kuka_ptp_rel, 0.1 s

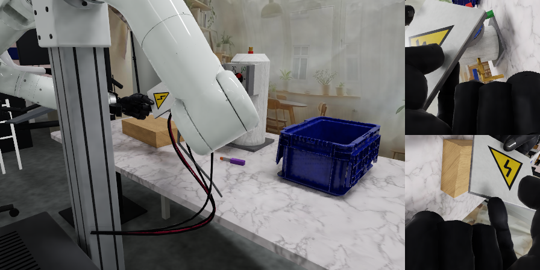R joints -84 -54 51 -124 -4 29 11, 341 52 245, -23 97 -11, -86 -15 50, 23, tips -14 -141 196, -3 -165 189, -30 -138 94, -13 -136 83, 2 -128 80. L joints 130 -50 -81 -118 -15 -10 15, 333 154 194, 28 -93 24, 86 13 -49, 6, tips -23 160 179, -15 160 173, -29 139 86, -18 136 76, 1 130 70. Camera -291 -662 371, 70 65 -29, 68 -73 0

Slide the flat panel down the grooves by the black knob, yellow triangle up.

R: PTP_REL {A1 2.28, A2 -1.89, A3 -0.91, A4 2.43, A5 -0.20, A6 -0.05, A7 0.96}
R: GRIP(26.0)
L: GRIP(0.0)
